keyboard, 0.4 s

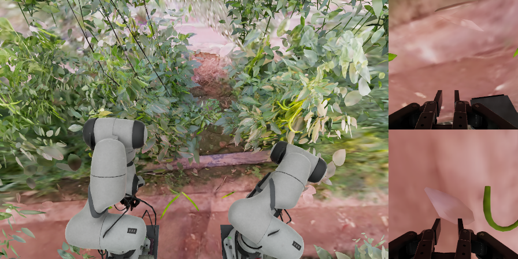R 496 1491 344, 12 99 -4, 30 1 95, 31. L -352 1364 332, -9 91 -40, 98 0 -21, 23. Camera 1509, 2 84 54, 100 -2 0

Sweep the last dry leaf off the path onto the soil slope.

R> a15 w5 L> x1
